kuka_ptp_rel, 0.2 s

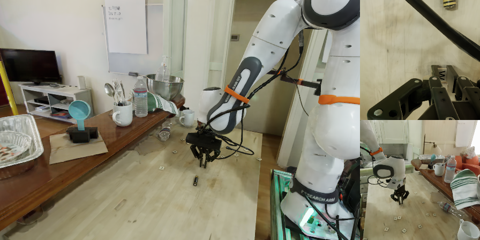R joints -2 2 -8 -158 1 161 78, 384 -67 16, -1 0 -100, 100 0 -1, 17. Camera 224 637 525, 34 -86 -39, -92 -39 4

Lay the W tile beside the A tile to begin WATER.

PTP_REL {A1 -0.10, A2 -0.04, A3 0.08, A4 0.00, A5 -0.06, A6 -0.03, A7 0.04}
GRIP(0.0)
